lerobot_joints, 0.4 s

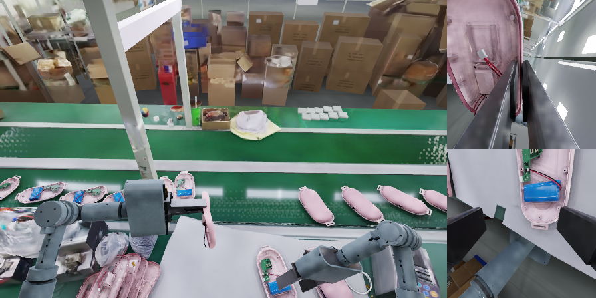R joints 131 -87 -81 -96 36 119 1, 434 -204 113, -6 53 -84, 10 -84 -54, 88. L joints -120 -98 100 -114 -70 81 -49, 541 54 342, 14 -99 -9, 27 -5 96, 4. Base. Camera 215 -1 808, 76 0 -64, 0 -100 0
{"right_j1.pos": 130.5, "right_j2.pos": -86.8, "right_j3.pos": -81.1, "right_j4.pos": -96.5, "right_j5.pos": 36.4, "right_j6.pos": 118.6, "right_j7.pos": 0.6, "right_grip.pos": 100, "left_j1.pos": -119.9, "left_j2.pos": -98.2, "left_j3.pos": 99.7, "left_j4.pos": -114.4, "left_j5.pos": -69.6, "left_j6.pos": 80.8, "left_j7.pos": -49.3, "left_grip.pos": 5, "forward.pos": 0.0, "left.pos": 0.0, "turn_left.pos": 0.0}

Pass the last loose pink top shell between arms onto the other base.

{"right_j1.pos": 134.2, "right_j2.pos": -95.5, "right_j3.pos": -76.0, "right_j4.pos": -85.6, "right_j5.pos": 59.1, "right_j6.pos": 115.8, "right_j7.pos": 13.8, "right_grip.pos": 100, "left_j1.pos": -119.9, "left_j2.pos": -98.2, "left_j3.pos": 99.7, "left_j4.pos": -114.4, "left_j5.pos": -69.6, "left_j6.pos": 80.8, "left_j7.pos": -49.3, "left_grip.pos": 0, "forward.pos": 0.0, "left.pos": 0.0, "turn_left.pos": 0.0}
